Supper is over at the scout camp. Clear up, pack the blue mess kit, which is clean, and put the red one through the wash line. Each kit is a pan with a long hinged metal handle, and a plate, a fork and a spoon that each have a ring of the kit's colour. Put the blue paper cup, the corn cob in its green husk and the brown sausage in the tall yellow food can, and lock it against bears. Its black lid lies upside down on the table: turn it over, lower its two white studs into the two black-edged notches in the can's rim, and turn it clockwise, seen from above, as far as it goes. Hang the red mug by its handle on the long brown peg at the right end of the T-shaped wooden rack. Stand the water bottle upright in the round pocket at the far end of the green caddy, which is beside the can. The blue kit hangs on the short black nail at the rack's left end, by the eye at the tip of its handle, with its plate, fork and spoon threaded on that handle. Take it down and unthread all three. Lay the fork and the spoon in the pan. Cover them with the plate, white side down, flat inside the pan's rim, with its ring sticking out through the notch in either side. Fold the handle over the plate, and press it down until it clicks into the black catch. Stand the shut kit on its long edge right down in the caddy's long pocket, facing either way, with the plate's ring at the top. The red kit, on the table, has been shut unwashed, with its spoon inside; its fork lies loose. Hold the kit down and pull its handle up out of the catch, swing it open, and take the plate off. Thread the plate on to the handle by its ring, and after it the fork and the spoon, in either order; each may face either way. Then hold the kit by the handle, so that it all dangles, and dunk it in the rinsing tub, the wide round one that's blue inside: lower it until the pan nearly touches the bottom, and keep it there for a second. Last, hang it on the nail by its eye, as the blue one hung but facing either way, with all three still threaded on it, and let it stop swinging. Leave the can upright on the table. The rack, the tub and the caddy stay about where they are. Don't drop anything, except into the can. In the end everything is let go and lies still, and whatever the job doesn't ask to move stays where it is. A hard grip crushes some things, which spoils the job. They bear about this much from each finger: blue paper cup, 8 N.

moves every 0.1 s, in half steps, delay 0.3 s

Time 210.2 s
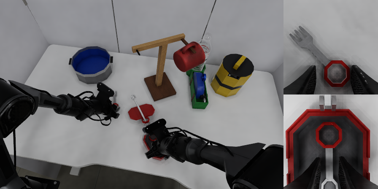C559 R518683298483594530586499550021 L471683342536580548580500440043

R504504497498502500494 L508500501500504500494
R504502497498502500490 L506500501500502500488
R504502497498502500491 L504500499500502500488
R504502497498502500493 L504500499500500500488
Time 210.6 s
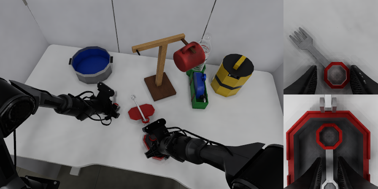C559 R518683298483594530586499550017 L472683342536580548580500440039

R504502497500500498495 L502500500500500500488
R504502497500500498495 L500500500500500500494
R504502497500500498495 L500500498500500500494
R504502497500500498504 L500500498500500500494
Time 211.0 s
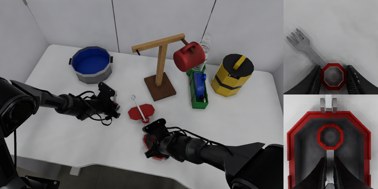C559 R517683298482594530587500550008 L472683342537580548579500439031

R503502495 L500500500500500502504
R502502498
R504502497
R504502497
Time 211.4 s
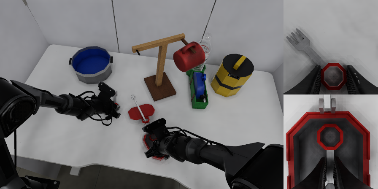C559 R518683299483594531587500549008 L473683342537580548579500439031

R502502498
hold
R502502498
hold
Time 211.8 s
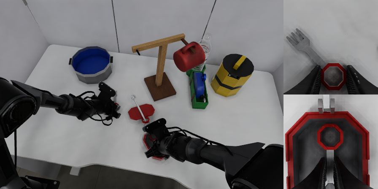C559 R518683299483594531587500549008 L473683342537580548579500439031

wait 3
R502482498 L498484498
R502464498 L498468498
R498442498 L500450502498498498500
R490422504 L508436509499496496500
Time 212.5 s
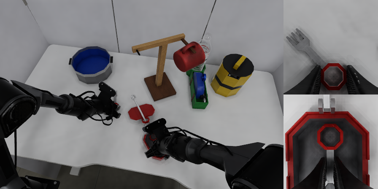C559 R518683299483594531587499550008 L473683342536580548579501439031

R472430505503490506500 L518440521493484495500
R458442503505482507500 L523450529489474496500
R427460490505464507500 L523458531477460496500
R403470480505448507500 L523462531466450493500
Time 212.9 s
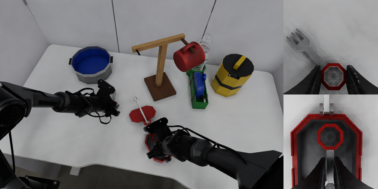C559 R520677296486595528587498550009 L472677342534582546580500440031

R388476474506438509500 L522464525460446490500
R384482471503436508500 L523468518455446487500
R396486475503444508500 L524470512457452485500
R409486479503452508500 L526468510459456485500
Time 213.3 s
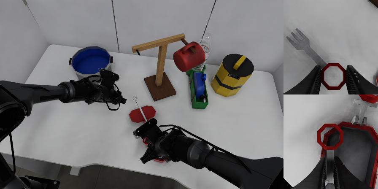C559 R510673292480595523574499567009 L476671348525587542591493460031

R429502488503464508500 L528468508459458483500
R442518493505474507500 L528466508458460481500
R460534503505486507500 L527466504458462479500
R467540512508494509500 L526466500456464479500
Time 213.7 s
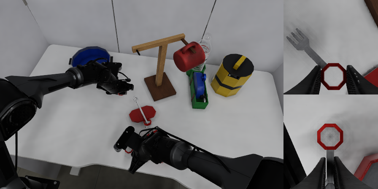C559 R496674286473595515549501587009 L481666350522594527597481488031

R476532516508500509500 L520468499458468481500
R480524515505500507500 L514470498461472484500
R484508515505502507500 L508474497467476487500
R488502510505502505500 L503478495474480490500
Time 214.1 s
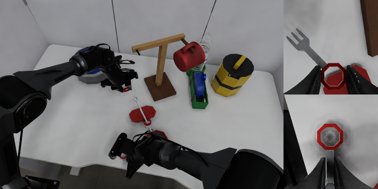C559 R492681284472595511541501591009 L487661350528596509595471513031

R491500510503502504518 L508490487483486493500
R493500507503502504518 L514504475489490496500
R493500507503502504511 L516510475495494497500
R495500509 L516512475
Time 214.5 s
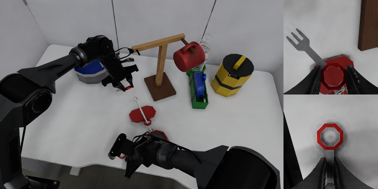C559 R491683285470595513540500591012 L488658349534594496590469530031

R495500509 L512502488
R497500509 L508494499506496497500
R499500506 L503490506506496497500
R499500504 L503490506504496497500
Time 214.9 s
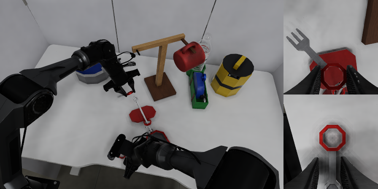C559 R490683285470594513540500592025 L490660344534594491590470533031

L503490506504496497500
L501490506504496497500
L501490506
L501494504
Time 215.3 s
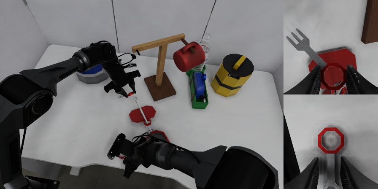C559 R490683286469594514541500591025 L490661344534594492589470533031

hold
hold
hold
hold
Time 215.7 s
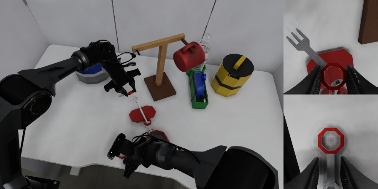C559 R489683286469594514541500591025 L491659345536593494589468534031

L503498495
L509498492
L512498490
L514498489
L511498492
L505498495
hold
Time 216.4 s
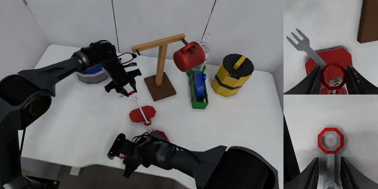C559 R489683286469594514541500591025 L492659344536593494588468534031

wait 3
R508484499 L505506493502502500500
R514468498 L510512486
R529446493498504500500 L513516480
R539424489500506502500 L516516477500502498500
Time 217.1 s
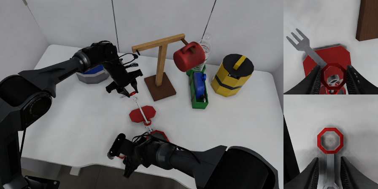C559 R490683286469594514541500591025 L493659343536593494588468534031

R566420493503518506500 L518516475
R591426499505530507500 L518514475
R612430502507540507500 L521518468507496503500
R618432505507544507500 L524520464512492510500
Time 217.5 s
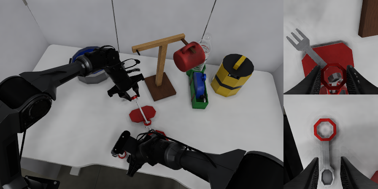C559 R495677286470594514545501589025 L495661339536593494589468533031

R622434504507546507500 L526522463519488517500
R626436501508548509500 L523522466524484520500
R628438499510550509500 L519522468524484522500
R627440495511552506500 L517520471522486521500
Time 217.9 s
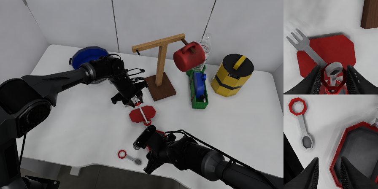C559 R513666287471593524564501577025 L498664333534594497589469535031

R627442493513556506500 L516520473517488519500
R628444491515558504500 L514520475515488518500
R630444487515560504500 L511518480513490516500
R629444483516560501500 L507522483511492514500
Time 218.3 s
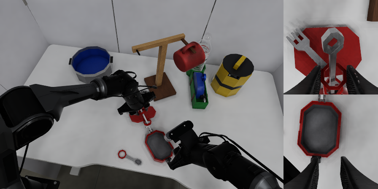C559 R534657287476590536584501554025 L502667327522597511589476538031

R626442479518562501500 L501518492506496511514
R624444475518564501500 L496512499503498508513
R609448476516560499500 L492510503501500506508
R597452476514554500500 L492510503
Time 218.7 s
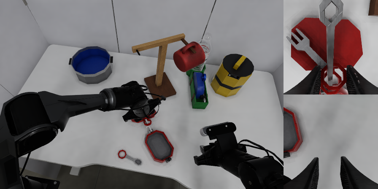C559 R556648286490586550598500520025 L505669323515597519589478541033

R580454481514544498500 L492510501
R567454487514536498500 L492510501
R545460492512526496500 L494508501
R534466494510518496500 L496506501
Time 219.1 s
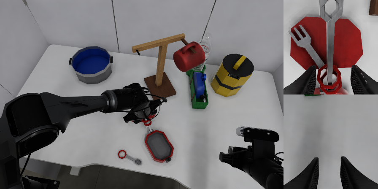C559 R574642282508583555599500485025 L505669323514597520589479541043

R518474497508510499500
R510480498508504497500
R500480502508500497500
R498482502508498497500
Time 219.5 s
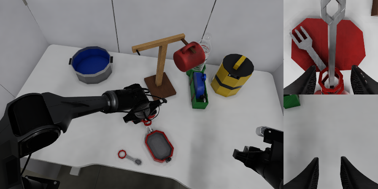C559 R582638281518581556595500470025 L505670323513597520589480541043

R496482503506498499500
R498482502506498497500
R496486503506498497500
R498492502
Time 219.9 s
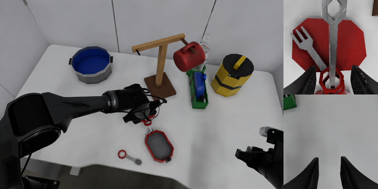C559 R583637280519580556595500468025 L505670323512597520589480541043

R500496502
hold
hold
L498484498
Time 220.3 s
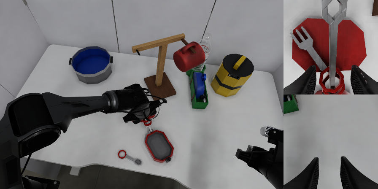C559 R583635281519579558595500468025 L505670323512597520589480541043

L495470495
L492452489
L493436485502502498500
L493446481504512497500
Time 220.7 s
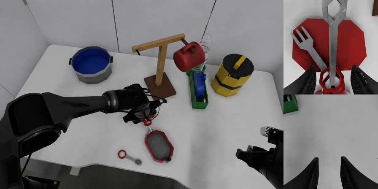C559 R583635281520579558595500468025 L504670323512597520589481541043

L492462477506522497500
L485484470512540496500
L475500462516554497500
L473510458522566496500
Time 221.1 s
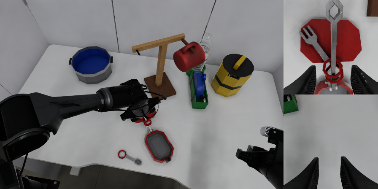C559 R583635281520579558595500468025 L503662321512597521590480539043

L473512458524572496500
L470516456527574493500
L470518454527574493500
L468518453529574493500
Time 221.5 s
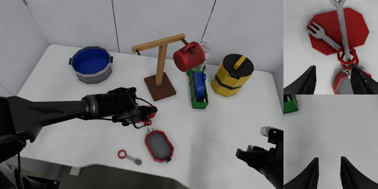C559 R583635281520579559595500468025 L498663315518596523597479510043

L467518451531574493500
L467518447533574492500
L464518445533572492500
L464516443535570492500
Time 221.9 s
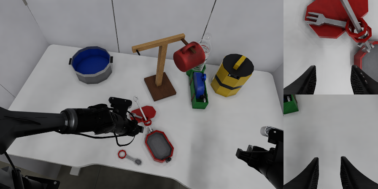C559 R583635281520579559595500468025 L491667307530592525592479468043

L464514441535568492500
L468510444531560491500
L473506448529554491500
L478504455525546492500
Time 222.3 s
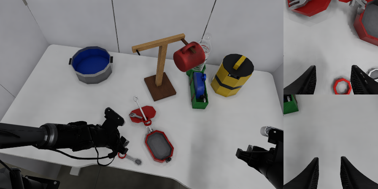C559 R583635281520579559595500468025 L483671298541588525572486432043

L482502463523538492500
L489500471517526493500
L492496479513520494500
L496494488507510495500
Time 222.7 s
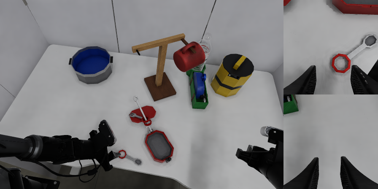C559 R583635281520579559595500468025 L478673290550583523548495412043

L499494494503504493500
L499496496
L500496498
L500496498
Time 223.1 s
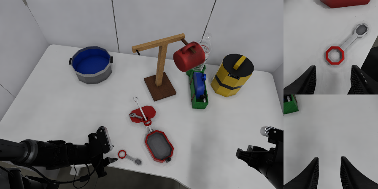C559 R583635281520579559595500468025 L477673287554581522538500407043

L500496498
hold
hold
hold
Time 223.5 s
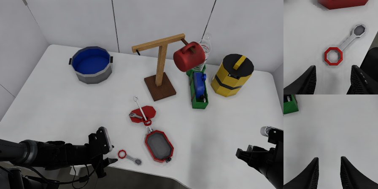C559 R583635281520579559595500468025 L477673287555581522536500407043

hold
hold
hold
L507508503
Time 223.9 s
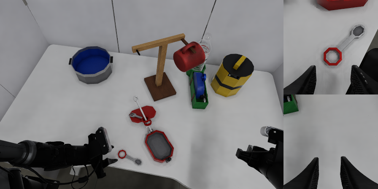C559 R583635281520579559595500468025 L477673286556580522536500407043

L513518506
L524532510
L535542516
L541538517
L539534516
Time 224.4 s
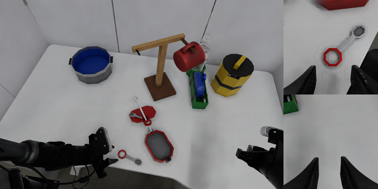C559 R583635281520579559595500468025 L477674287556580522537499407043

L530526511
L524520508
L517512505
L512506502
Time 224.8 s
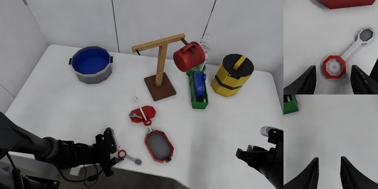C559 R583635281520579559595500468025 L482681289556580522538499407043

L511504502
L508502501
L508502501502500502494
L508502501502500502494
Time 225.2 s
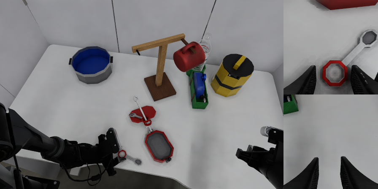C559 R583635281520579559595500468025 L483682289556580522538499407043

L506502501500500502488
L502504500500500502488
L498504498498500502488
L498504498498500502488
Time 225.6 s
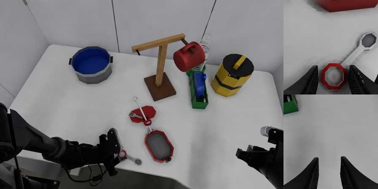C559 R583635281520579559595500468025 L485682290556580523538500407035

L498504498498500502494
L498504498498500502494
L496504499500500502494
L496504499500502502504
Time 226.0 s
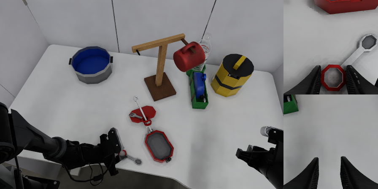C559 R583635281520579559595500468025 L485682290556579523538500407030

L496502499
L496502499
L496502499
L496502499
L496502499
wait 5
L498484498
L498466498
L501448504498494498500
L508434511497490494500
L517434528492474489500
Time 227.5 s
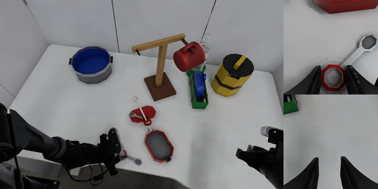C559 R583635281520579559595500468025 L484682290555581522537501407030

L523438543488460488500
L529436562478444488500
L531432576469432485500
L533430588463426486500
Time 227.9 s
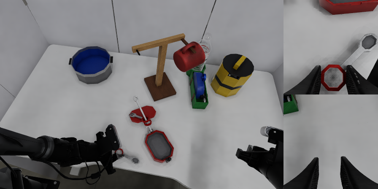C559 R583635281520579559595500468025 L483676290551583523542499409030

L532432592461428486500
L529434590462436488500
L525442589462442490500
L519444592462444492500
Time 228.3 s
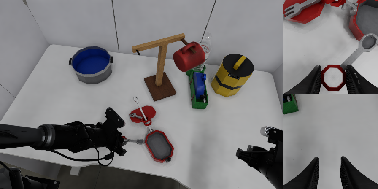C559 R583635281520579559595500468025 L486668302543586526571485431030

L516442597460442490500
L514440597458444491500
L514440595458446491500
L513446591458450491500
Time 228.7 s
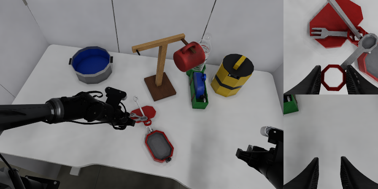C559 R583635281520579559595500468025 L488661316536591520588473461030

L513452589460452490500
L513470587462456490500
L512484585464458490500
L514498571470464491500
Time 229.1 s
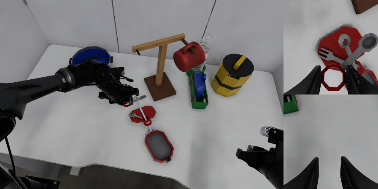C559 R583635281520579559595500468025 L489654332533594508595468495030

L513504557477470494500
L520508525487480494500
L530508499493488493500
L532502487499492492500
